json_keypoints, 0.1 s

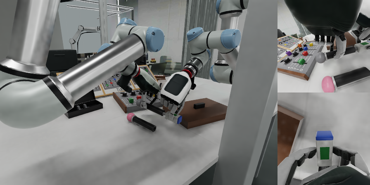R 72 57 72, 17 4 -98, -25 97 0, 31, tips 26 106 205, 30 151 206, 11 102 144, -14 105 142, -31 108 141. L 218 95 83, 7 1 -100, 24 -97 0, 29, tips -30 97 212, -32 141 212, -14 98 148, 10 103 143, 26 109 141. Camera -361 557 398, 78 -54 -31, -57 -82 0
{"right": {"points": [52.2, 51.7, 189.9, 78.8, 31.8, 71.8, 66.0, 81.6, 71.7], "thumb": [26.4, 106.3, 204.8], "index": [29.6, 151.0, 206.2], "middle": [10.9, 102.4, 144.3], "ring": [-14.0, 104.6, 142.2], "little": [-31.4, 107.8, 141.3]}, "left": {"points": [210.2, 93.6, 202.9, 223.9, 71.3, 83.2, 212.1, 119.3, 83.1], "thumb": [-29.6, 97.1, 211.5], "index": [-31.6, 140.8, 211.8], "middle": [-14.4, 97.7, 148.0], "ring": [9.8, 103.3, 143.4], "little": [26.5, 108.5, 140.6]}}

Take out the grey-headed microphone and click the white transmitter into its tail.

{"right": {"points": [57.0, 52.9, 191.1, 79.8, 48.1, 73.0, 74.8, 67.5, 72.9], "thumb": [26.7, 105.7, 205.2], "index": [29.6, 150.3, 206.1], "middle": [10.9, 102.3, 144.2]}, "left": {"points": [210.4, 93.7, 202.9, 220.6, 85.6, 83.2, 215.8, 105.1, 83.1], "thumb": [-29.6, 96.9, 211.6], "index": [-31.5, 140.4, 211.7], "little": [26.4, 108.5, 140.5]}}
